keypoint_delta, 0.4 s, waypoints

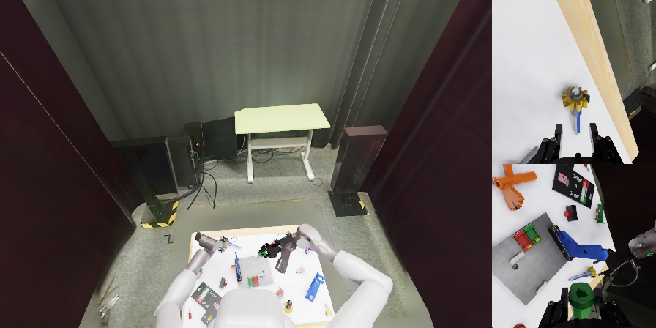R 53 1148 479, -69 72 1, -68 -65 34, 33. L -167 1312 608, 25 87 42, 34 -48 81, 36. Camera 1386, -2 71 71, 100 3 0

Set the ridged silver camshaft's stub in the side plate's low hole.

R500500500477478511522521489 L503519506502496500506495509
